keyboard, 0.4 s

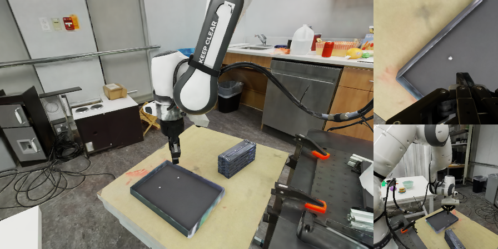R -56 413 525, 0 100 0, 19 0 -98, 4. Camera 398, -2 47 88, 100 4 0

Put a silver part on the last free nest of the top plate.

> d83 r8 w23 e31 x4
